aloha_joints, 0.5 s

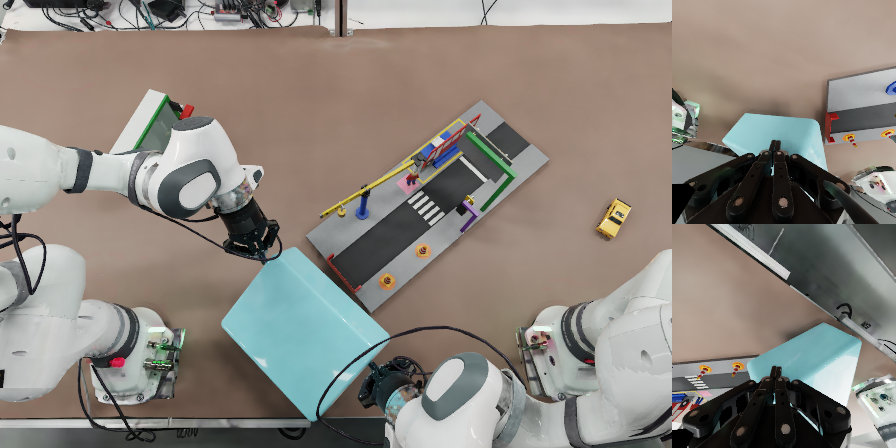R joints 54 -4 53 -145 -41 143 -73, -81 -52 163, 37 24 -90, -56 83 -1, 0. L joints -91 -17 42 -155 -24 133 -61, 156 193 167, -43 -19 -88, 44 -90 -2, 0. Camera -80 21 1045, 34 1 -94, 0 -100 -1
[-1.592, -0.298, 0.727, -2.709, -0.421, 2.329, -1.062, 0.00, 0.934, -0.062, 0.928, -2.522, -0.708, 2.491, -1.281, 0.00]

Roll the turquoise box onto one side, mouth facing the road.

[-1.568, -0.362, 0.675, -2.631, -0.295, 2.204, -1.102, 0.00, 0.965, -0.109, 0.922, -2.414, -0.543, 2.337, -1.314, 0.00]
